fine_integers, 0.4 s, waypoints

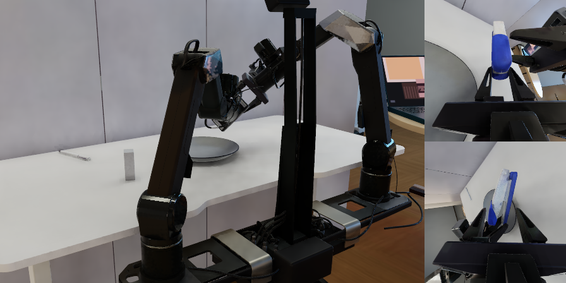R 385 -139 140, 55 51 -66, -22 -67 -71, 64. L 353 -109 110, 60 -75 -29, -40 -59 70, 35. Camera -647 646 386, 80 -53 -28, -55 -83 0
38501,-13891,14023,-23007,5546,-5946,6421,35349,-10936,10998,19785,-713,9644,3469

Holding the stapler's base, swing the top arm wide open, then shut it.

37392,-15556,20023,-23955,69,-8729,6450,36458,-9271,9998,20690,-2497,9786,0
